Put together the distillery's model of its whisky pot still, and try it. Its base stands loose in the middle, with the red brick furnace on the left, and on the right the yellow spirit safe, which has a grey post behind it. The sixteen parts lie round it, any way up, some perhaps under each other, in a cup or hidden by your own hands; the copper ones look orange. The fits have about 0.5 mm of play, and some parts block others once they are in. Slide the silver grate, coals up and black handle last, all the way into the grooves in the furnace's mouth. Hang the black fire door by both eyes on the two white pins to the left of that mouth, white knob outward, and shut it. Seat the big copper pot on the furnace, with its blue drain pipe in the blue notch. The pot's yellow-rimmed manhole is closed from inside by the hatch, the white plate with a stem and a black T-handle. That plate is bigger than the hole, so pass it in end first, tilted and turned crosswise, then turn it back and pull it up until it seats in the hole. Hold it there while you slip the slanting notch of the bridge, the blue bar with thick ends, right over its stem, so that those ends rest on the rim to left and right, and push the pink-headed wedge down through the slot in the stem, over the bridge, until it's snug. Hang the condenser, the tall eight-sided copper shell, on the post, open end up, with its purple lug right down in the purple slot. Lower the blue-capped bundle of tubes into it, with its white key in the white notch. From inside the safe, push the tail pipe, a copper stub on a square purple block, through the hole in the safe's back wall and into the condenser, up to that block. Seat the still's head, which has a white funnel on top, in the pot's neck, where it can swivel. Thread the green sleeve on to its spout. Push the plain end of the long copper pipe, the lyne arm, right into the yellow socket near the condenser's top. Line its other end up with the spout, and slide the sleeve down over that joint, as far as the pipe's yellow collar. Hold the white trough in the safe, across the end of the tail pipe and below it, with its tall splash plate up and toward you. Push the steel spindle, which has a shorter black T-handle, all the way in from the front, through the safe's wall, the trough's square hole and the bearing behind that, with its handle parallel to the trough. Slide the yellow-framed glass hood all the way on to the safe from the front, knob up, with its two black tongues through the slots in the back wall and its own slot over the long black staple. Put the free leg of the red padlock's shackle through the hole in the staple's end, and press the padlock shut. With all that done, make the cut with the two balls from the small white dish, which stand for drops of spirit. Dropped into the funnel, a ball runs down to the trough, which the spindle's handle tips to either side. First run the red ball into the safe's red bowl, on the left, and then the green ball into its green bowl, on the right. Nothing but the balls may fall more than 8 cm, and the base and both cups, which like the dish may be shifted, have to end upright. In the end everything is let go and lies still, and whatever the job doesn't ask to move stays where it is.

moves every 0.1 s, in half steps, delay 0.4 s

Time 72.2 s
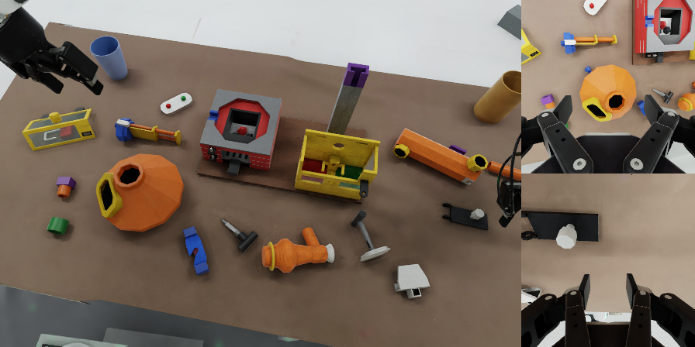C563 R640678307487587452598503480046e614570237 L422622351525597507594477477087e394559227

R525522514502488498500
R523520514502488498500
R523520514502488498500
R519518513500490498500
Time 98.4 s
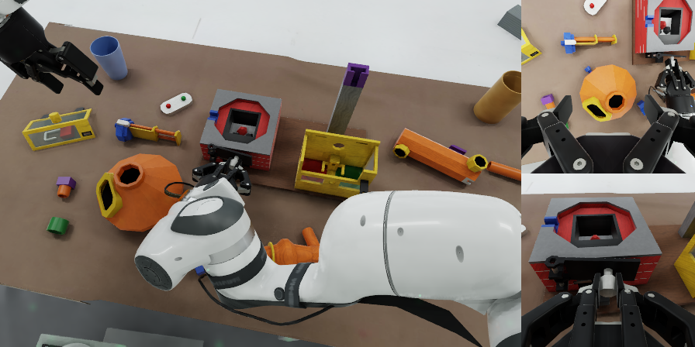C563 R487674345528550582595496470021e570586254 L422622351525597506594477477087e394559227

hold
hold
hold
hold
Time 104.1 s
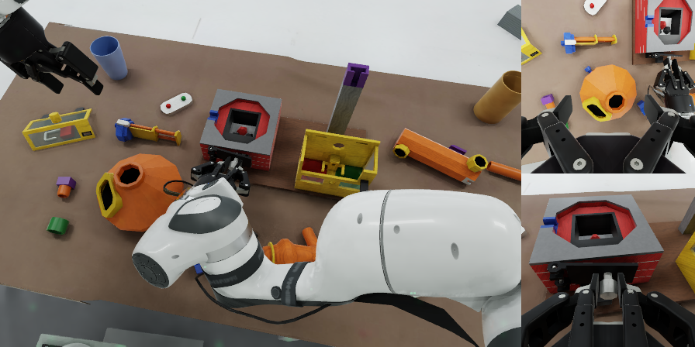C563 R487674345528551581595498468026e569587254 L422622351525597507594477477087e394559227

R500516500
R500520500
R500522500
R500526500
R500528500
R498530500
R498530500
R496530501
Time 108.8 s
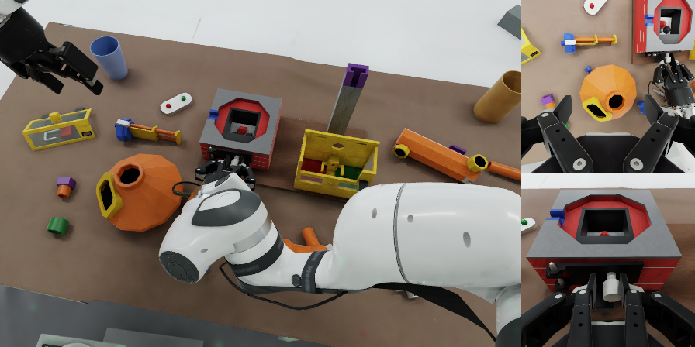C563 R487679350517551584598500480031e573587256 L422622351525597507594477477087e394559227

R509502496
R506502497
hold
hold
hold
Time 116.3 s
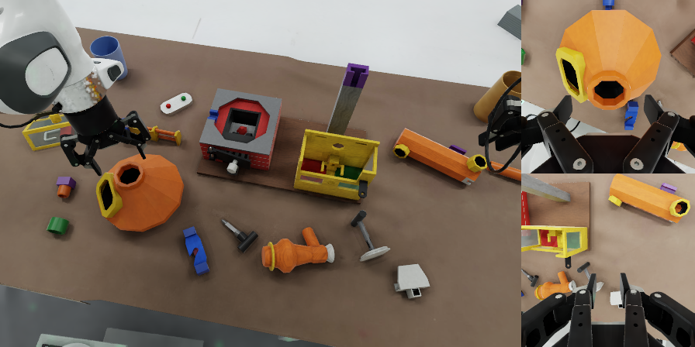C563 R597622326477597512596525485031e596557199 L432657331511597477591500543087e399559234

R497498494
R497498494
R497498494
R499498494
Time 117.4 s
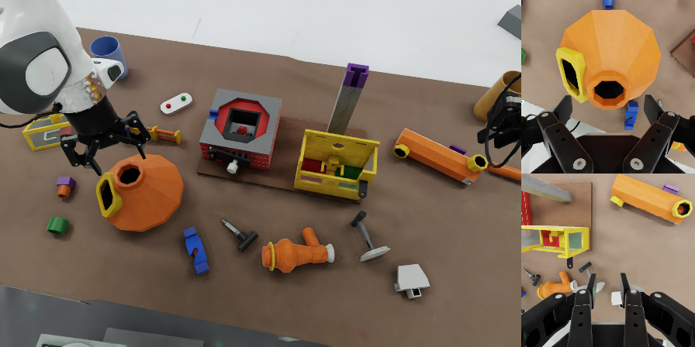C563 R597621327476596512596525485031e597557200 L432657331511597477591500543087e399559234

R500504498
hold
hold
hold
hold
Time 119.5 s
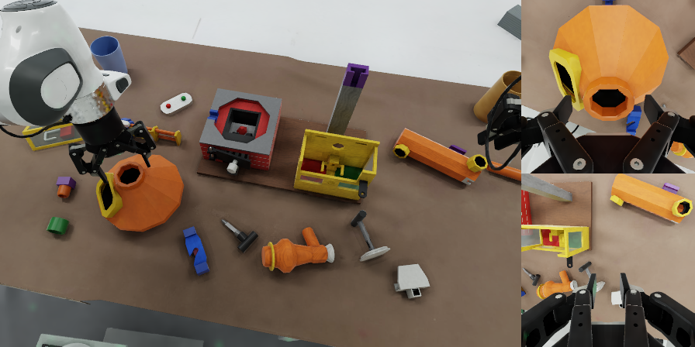C563 R597621326476596512596525485031e597557199 L432663330510596475591501542087e399559236

L503506495
L503502495
L503500495
L501496496
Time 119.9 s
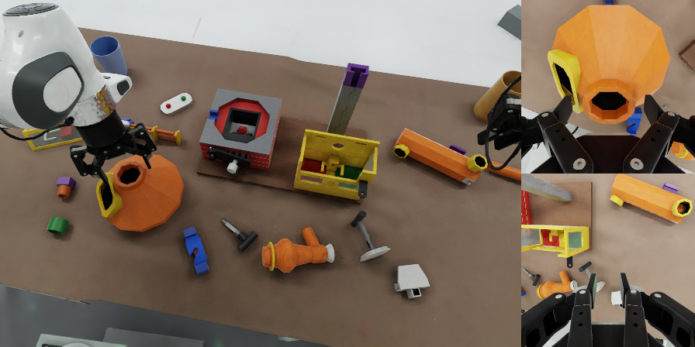C563 R597621326476596512596525485031e597557199 L432665330510597476591501542087e399559236

L502494498
L500494498
L500494498
L497494496
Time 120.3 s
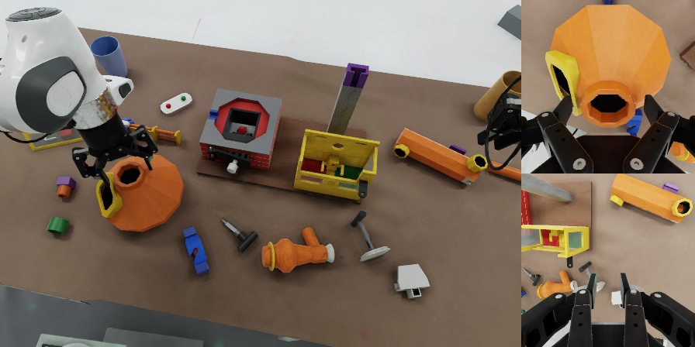C563 R597621326476596512596525485031e597557199 L433666329510597476591501542087e399559236

L497496496
L495498497
L497498496
hold
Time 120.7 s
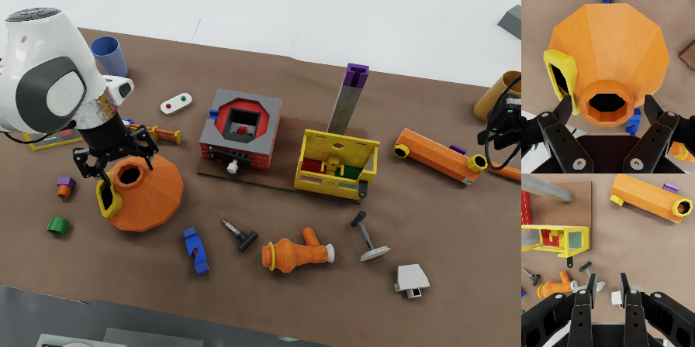C563 R597621326476596512596525485031e597557199 L433666329511597476591500542087e399559236

hold
hold
L500502500498500500460
L500500500498500500460
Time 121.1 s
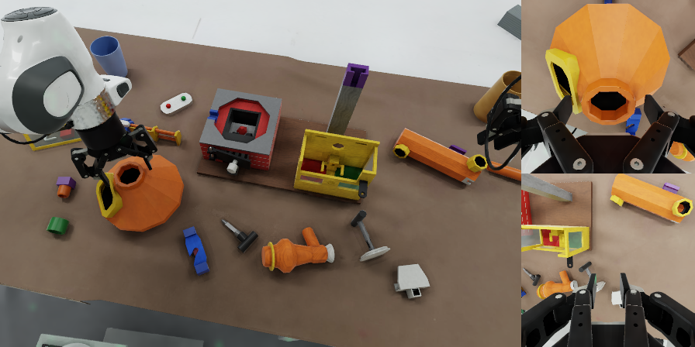C563 R597621326476596512596525485031e597557199 L433665329511597477590500543087e399559235

L500500500498500500460
L500500500498500500460
L498506500498500500460
L500506500498500500460
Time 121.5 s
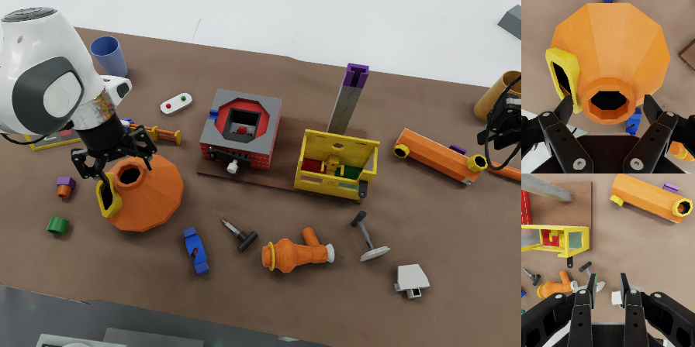C563 R597621326476596512596525485031e597557199 L433665329511597477590500543078e399559234

L500506500498500500460
L500506500
L500506500
L500506500
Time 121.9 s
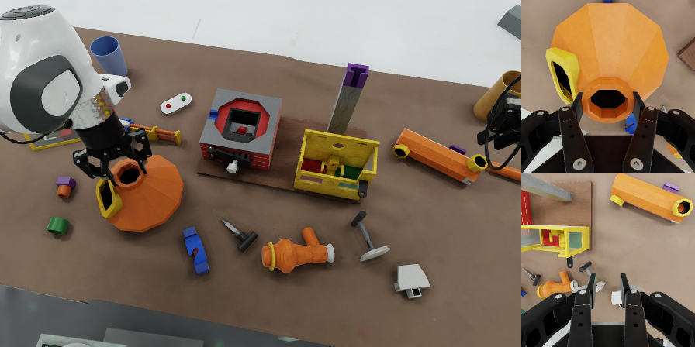C563 R597621326476596512596525485031e597557199 L433664329511597477590500543061e399559234

L500506500
L500506500
L500506500
L500506500
L500506500
L500506500
L500506500
L500506500
L500506500
L500492500
L500478500
L502450502498494500490
L505422505498488500490
L515386518502480502490
L523356528506474501490
L542344539508468501490
L557340547508464501490
L566364551508466501490
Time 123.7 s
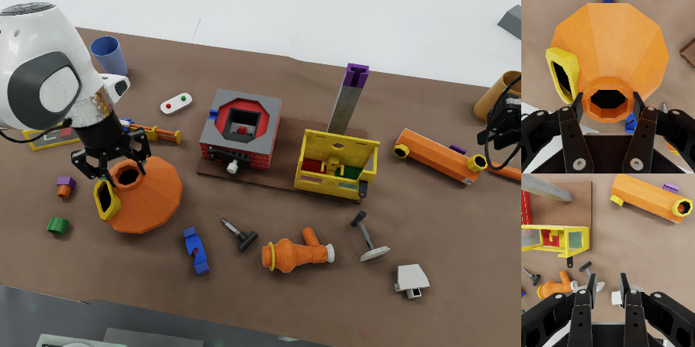C563 R597621326476596512596525485031e597557199 L433662328511596475589502546061e399559234

L571388556506468499490
L572412558504472499490
L575432566502474498490
L578442571502474498490
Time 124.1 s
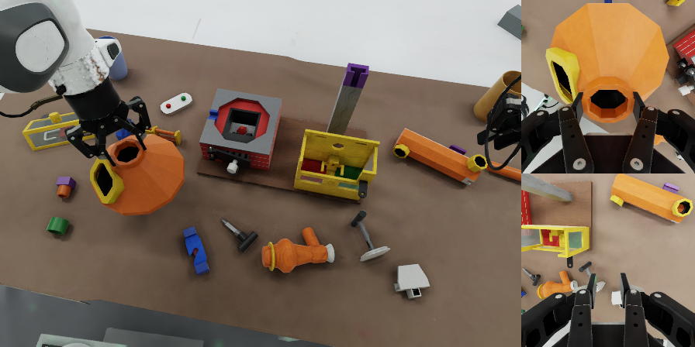C563 R597621326476596512596525485031e597557199 L439645333513597479580502560061e399559234

L583446574499474496490
L562452560501482496490
L564454562501482496490
L568452563502480498490
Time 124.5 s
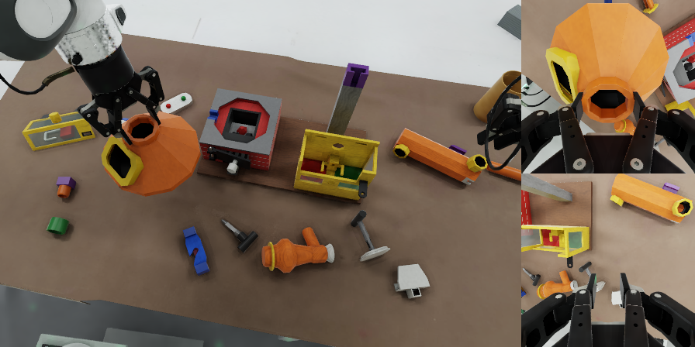C563 R597621326476596512596525485031e597557199 L448634339515597483570501571061e401559237

L579448567502476498490
L563454554504484497490
L565456557504484499490
L566458563504480499490
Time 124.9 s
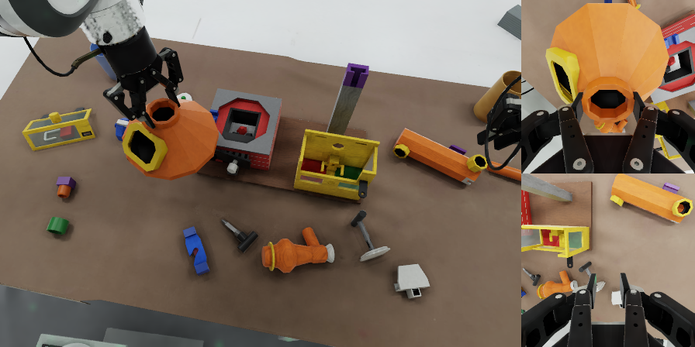C563 R597621326476596512596525485031e597557199 L457632347517597484562502578061e402560246

L572454570504478501490
L577456577506476501490
L582456581506476501490
L573460576504478501490
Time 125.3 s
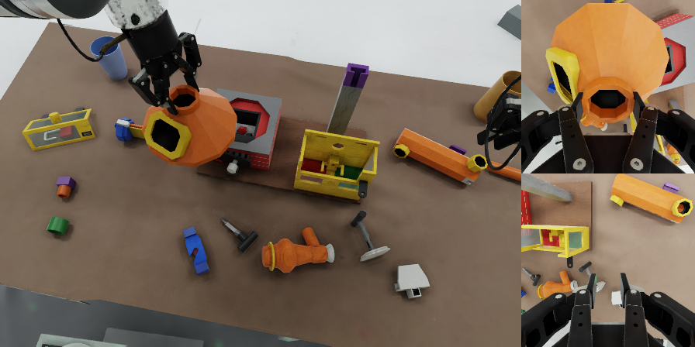C563 R597621326476596512596525485031e597557199 L467629353520597485554502584061e404562254

L573468576504478501490
L573476576504476501490
L563492568504476501490
L553508559506476499490
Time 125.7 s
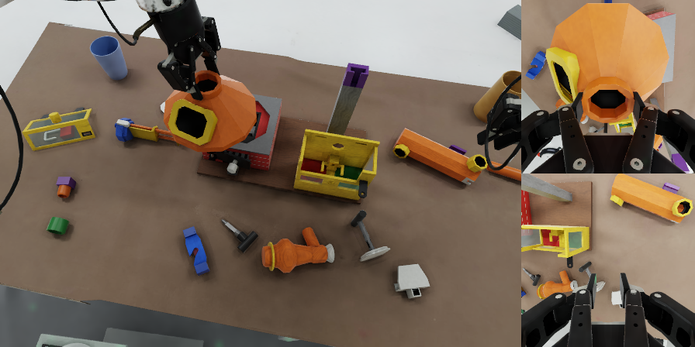C563 R597621326476596512596525485031e597557199 L478627360522597487543502590061e407565263

L537520546506478499490
L521522537508480501490
L509510527508486501490
L502504520509488503490
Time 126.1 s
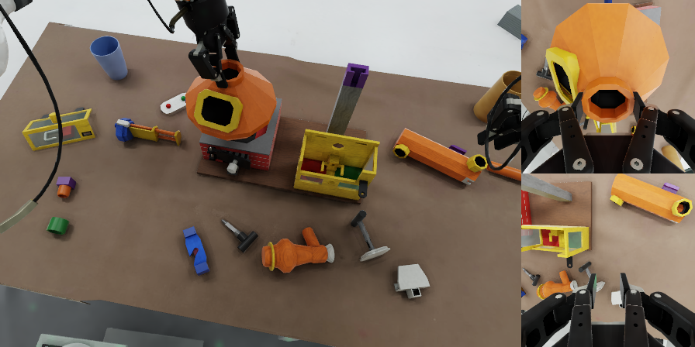C563 R597621326477596512596525485031e597557199 L488628368524597489532503595061e411570272

L499500516509490503490
L497498515511492502490
L497498515511494502490
L496496513511494502490
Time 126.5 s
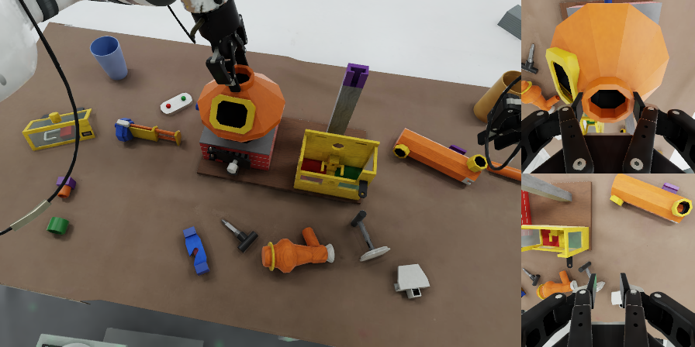C563 R597621326477596512596525485031e597557199 L492636371525596490524504597061e412572276

L494492513511496502490
L494486513511496502490
L494484513511496502490
L492488514511496502490
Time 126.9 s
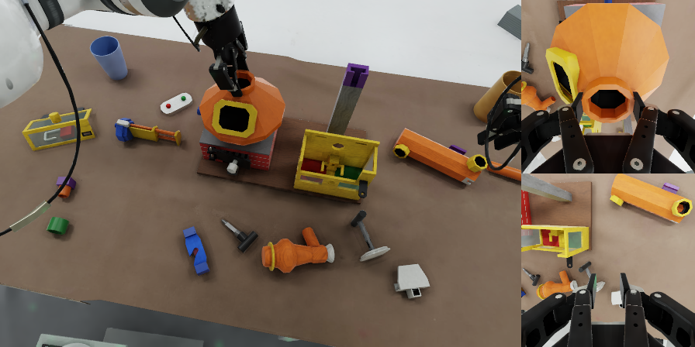C563 R597621326477596512596525485031e597557199 L492640372526596490521504598061e412572276

L492488512511498502490
L492488512511498502490
L492488512511498502490
L492488512509498503490
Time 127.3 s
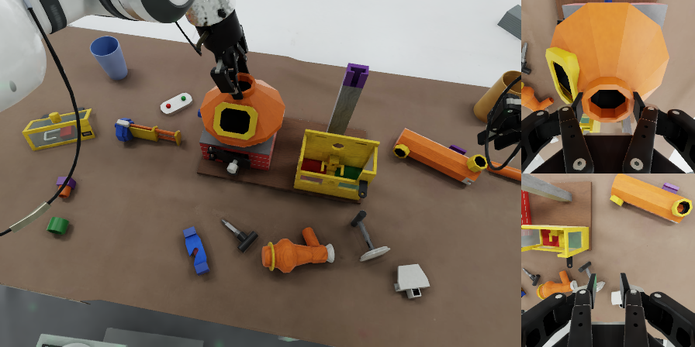C563 R597621326477596512596525485031e597557199 L492641372526596491520504598061e412572276

L492488512509498503490
L492488512509498503490
L492488512509498503490
L493486507506500501490
L494486501
L497486496
L499488496
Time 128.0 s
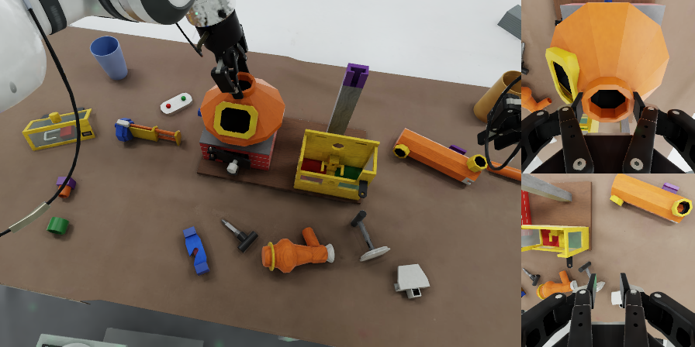C563 R597622326477596512596525485031e597557199 L492641373526596492520502598061e412572275

L499492496
hold
hold
hold
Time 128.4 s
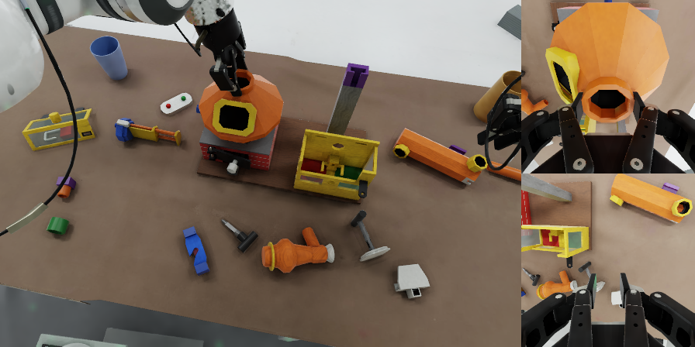C563 R597622326477596512596525485031e597557199 L492640374525597495519500598061e412572274

hold
hold
hold
hold
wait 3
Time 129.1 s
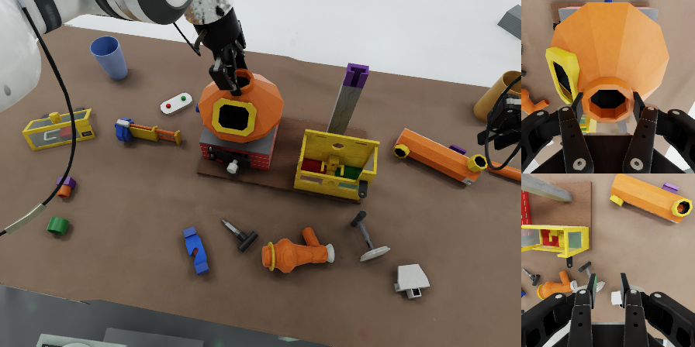C563 R597622326477596512596525485031e597557199 L491640373525597495519500598061e412571274

L503502504
L501502504
L501504504
L501506504500498498490
L503506504
L503506504
L504506501
L504506501
L504506501
L505506503
L505504503
L505502505
L505500503
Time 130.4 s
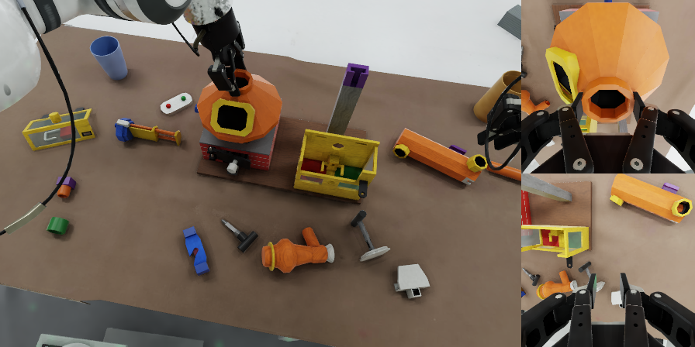C563 R597622326477596512596525485031e597557199 L491640373525597495520500598061e412571274

L504500501
L504500501
L504500499
hold
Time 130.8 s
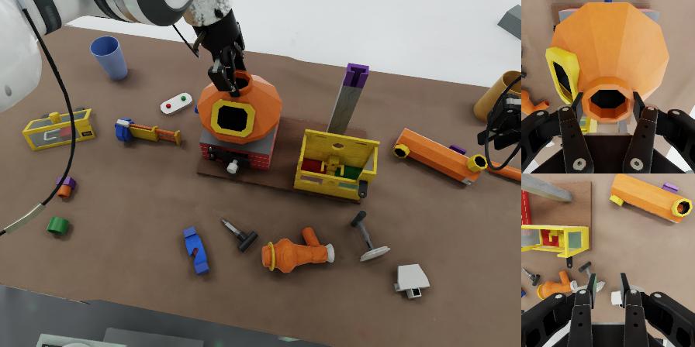C563 R597622326477596512596525485031e597557199 L491641373525597495519500598061e412571274

hold
hold
hold
hold
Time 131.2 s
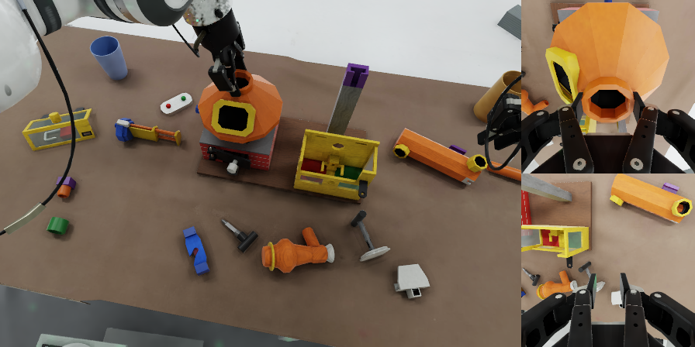C563 R597622326477596512596525485031e597557199 L491641373526597495519500598061e412571274

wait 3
L502502502
L502504500
L502508502
L502512500
L502514500
L500516500
L500514498500502500490
L500512500
L500510500
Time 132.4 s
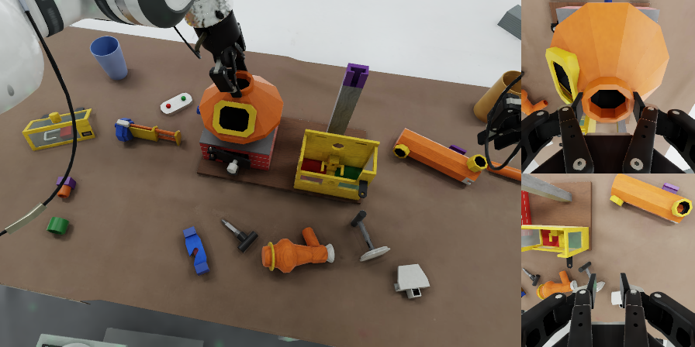C563 R597621326477596512596525485031e597557199 L492642374526596495519500598061e412571274

L500508500
L500508500
L500508500
L500508500
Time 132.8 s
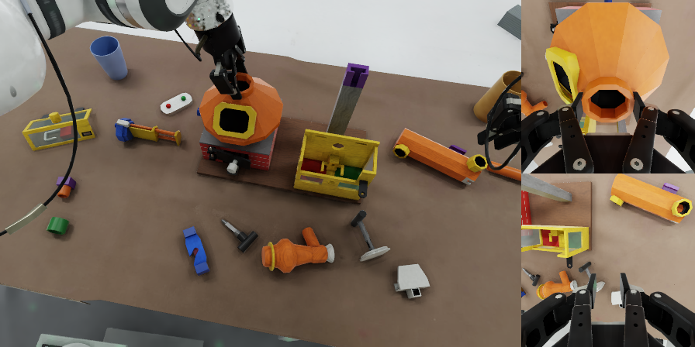C563 R597621326477596512596525485031e597557199 L491643373526596495519501598061e412572274

L500508500
L500508500
L500508500
L500508500502500498514
L500504500502500498512
L500498500502500500512
L498500498500500500507
L495500493
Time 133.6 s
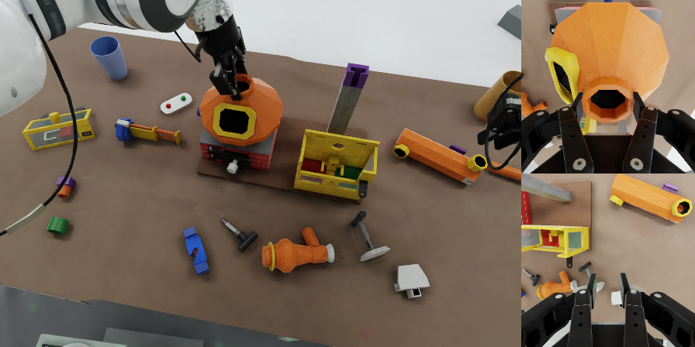C563 R597621326477596512596525485031e597557199 L491644373526596494520500598061e412572274

L495500493
L495500493
L495500495
L495498495
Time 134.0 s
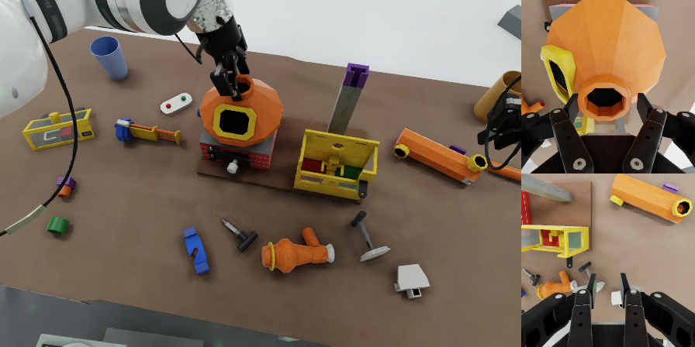C563 R597621326477596512596525485031e597557199 L492644374527596496519499598073e412571274

L495498495
L495498495
L497496496
L498496498
L500496498
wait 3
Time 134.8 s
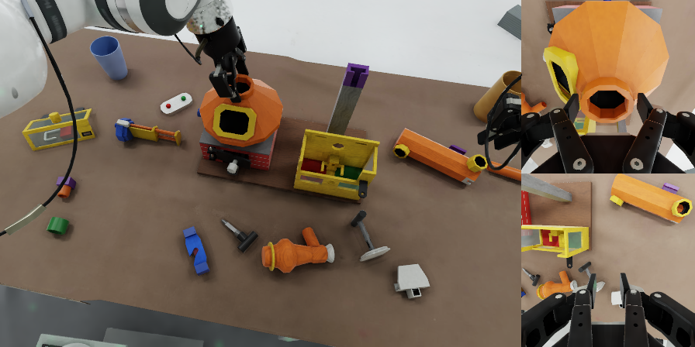C563 R597621326477596512596525485031e597557199 L492645373527596495519500598073e412571274

hold
hold
L496490503
L494480503
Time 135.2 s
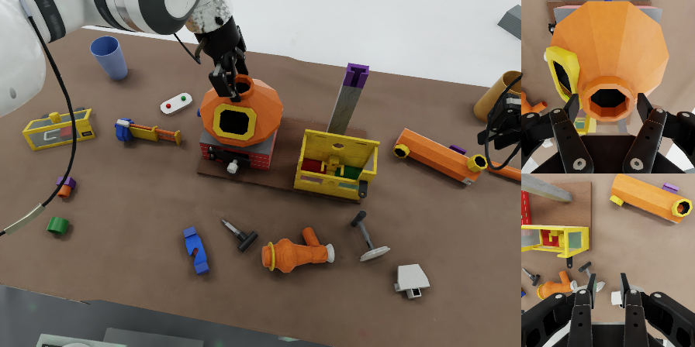C563 R597621326477596512596525485031e597557199 L492644373527596495519500598073e412571274

L488460502504506501500
L485442505508510501500
L481438495516520501500
L479440486523526502500
L480466467527532505460
L479492449532536508460
L481526438536538510460
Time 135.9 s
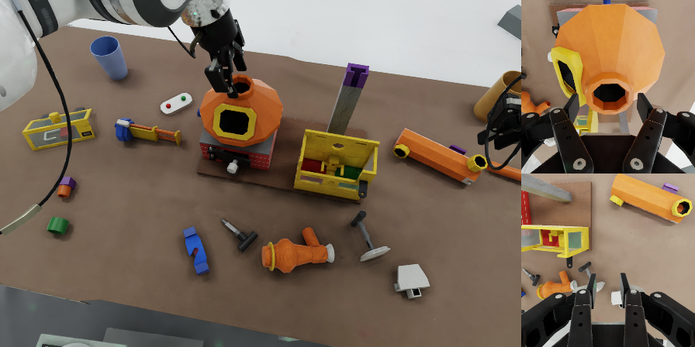C563 R597621326477596512596525485031e597557199 L490639373527596496523498597073e411570272

L479548429537538512460
L478562425537538514461
L476566425539540513472
L477566427539540515487
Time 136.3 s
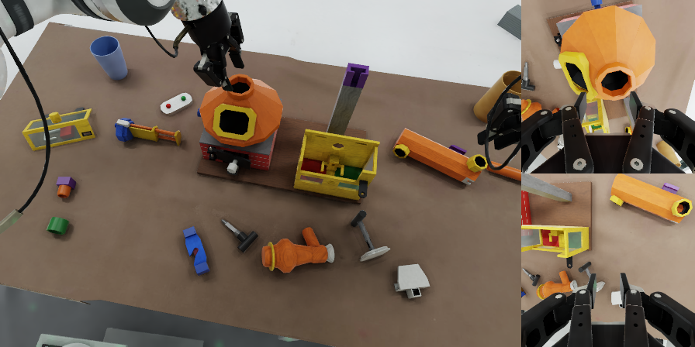C563 R597621326477596512596525485031e597557199 L489633369527596503539487591049e409566264

L479564429540540517500
L479560429540540519500
L483558430540540519500
L485556430538540519498
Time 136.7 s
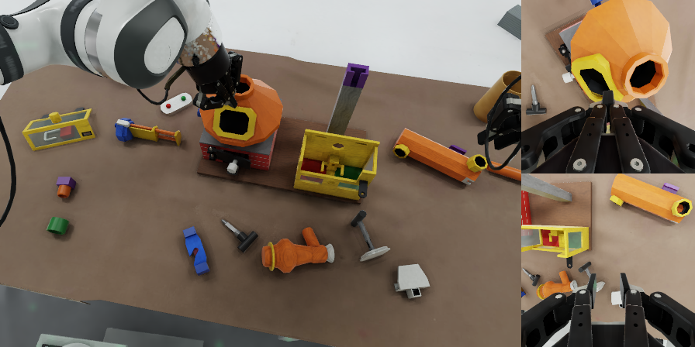C563 R597621326477596512596525485031e597557199 L487641359525596513557475578002e407561250

L487554429538542521498
L487552431538542521498
L489550431536542522498
L491548430536542522498
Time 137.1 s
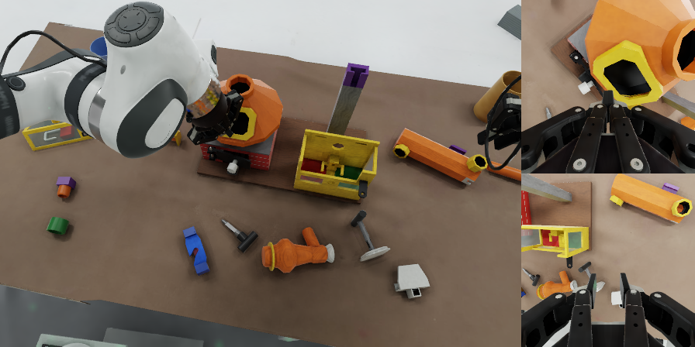C563 R597621326477596512596525485031e597557199 L485652348521595524573468560002e405560239

L493548430537542524498
L493546430537540524498
L493544430535538526498
L492542436535536526498
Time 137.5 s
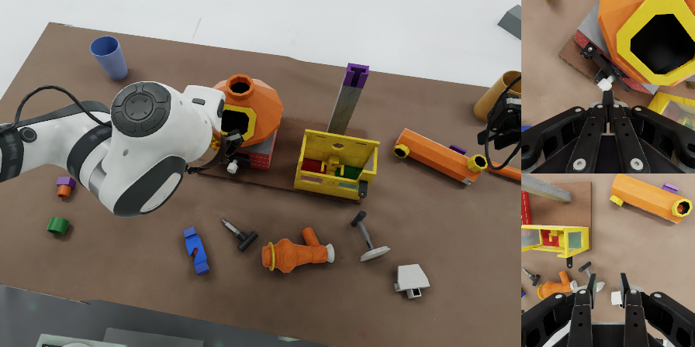C563 R597621326477596512596525485031e597557199 L483662338517592535587469539002e404559231

L493540440535536526498
L498532466535534526498
L502524487535534526498
L511510525533532526498
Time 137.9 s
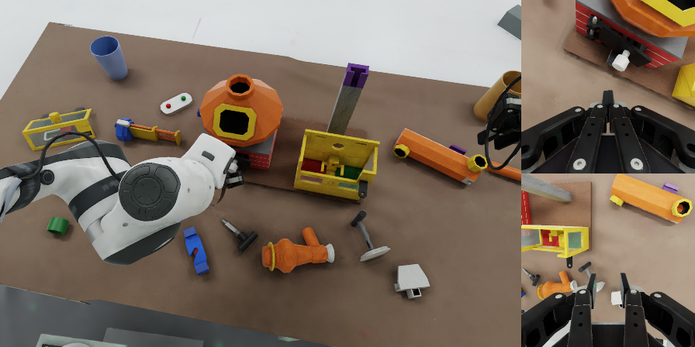C563 R597621326477596512596525485031e597557199 L481672327514588545596477515002e405560224

L518498545529528523498
L523490547523522516498
L531482545518516509498
L536478540515514505498
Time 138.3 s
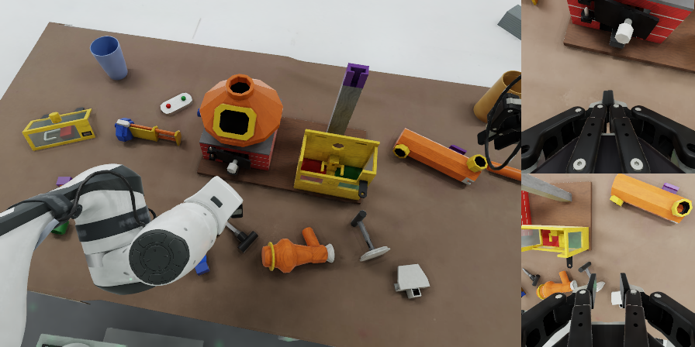C563 R597621326477596512596525485031e597557199 L480680322510583555599491495002e412562218

L539476536513512502498
L538474532513512502498
L537476524510510500498
L538476521510510498498
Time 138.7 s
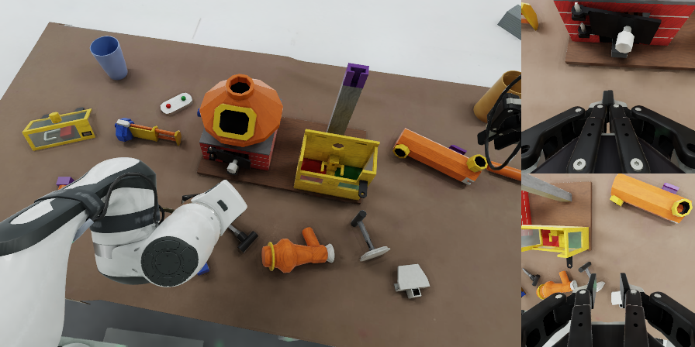C563 R597621326477596512596525485031e597557199 L478682327507579560599501487002e421565217

L538478521508510499498
L538478521508510499498
L538478521508508497498
L539478515508508497498
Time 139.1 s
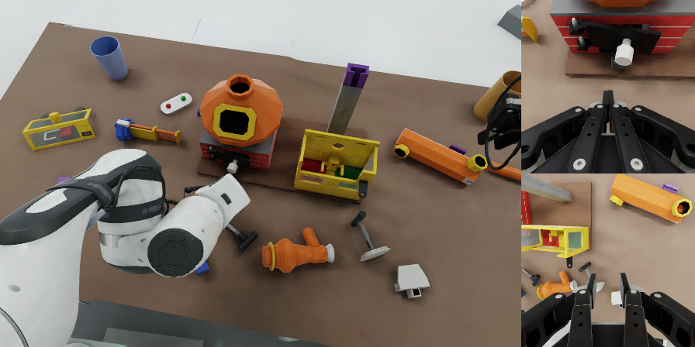C563 R597621326477596512596525485031e597557199 L479682332506578562599505485002e424565220

L538478509508510497498
L538480505506510497498
L537480503506510497498
L537480503506508497498
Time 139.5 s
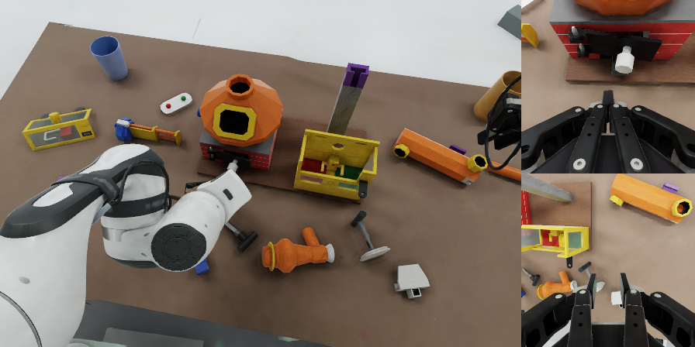C563 R597621326477596512596525485031e597557199 L479682334505578563599506485002e426566221

L537480503506508497498
L531482502505506495498
L519488503503504495498
L509494503
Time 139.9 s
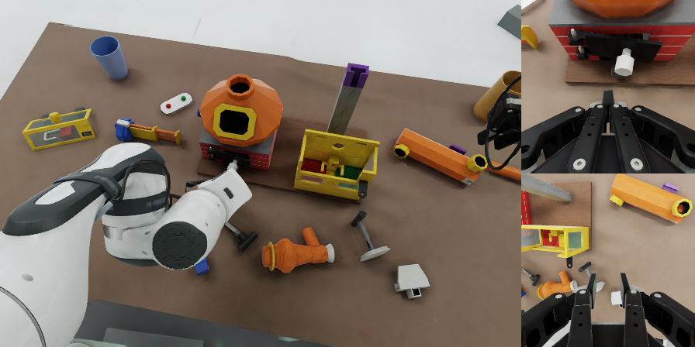C563 R597621326477596512596525485031e597557199 L480682335506577563599506484002e426566221

hold
hold
hold
hold
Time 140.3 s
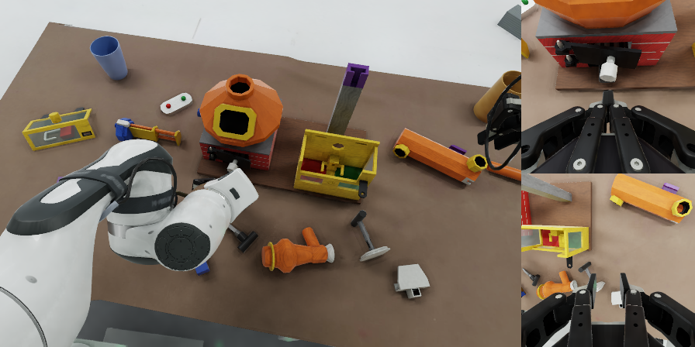C563 R597621326477596512596525485031e597557199 L484680335509576564598505480002e427566221

L501500504
L501500508
L505500515
L508498521
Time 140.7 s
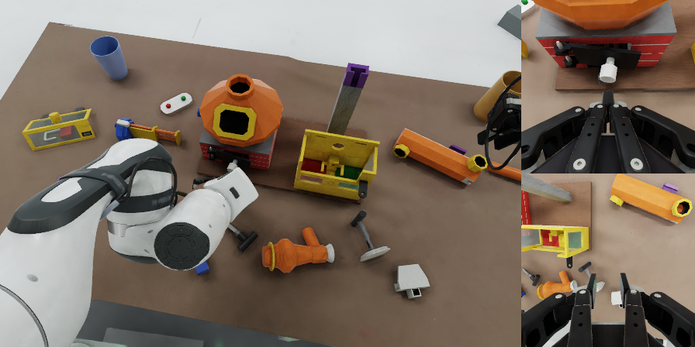C563 R597621326477596512596525485031e597557199 L484679336510576564598504480002e427566221

L507498517
L509498517
L509500517
L511500514
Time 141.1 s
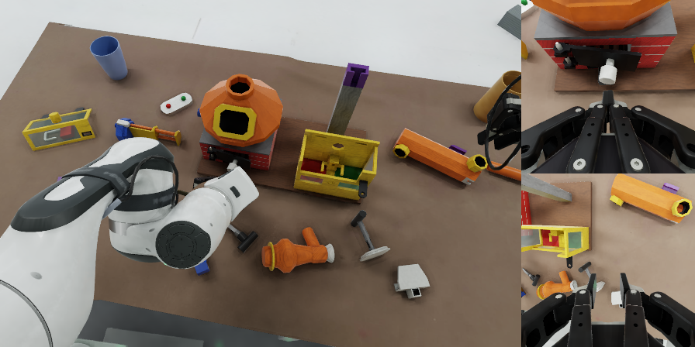C563 R597621326477596512596525485031e597557199 L484680337509576564598504481002e428566222

L511498516
L511498516
L510498510
L507498507
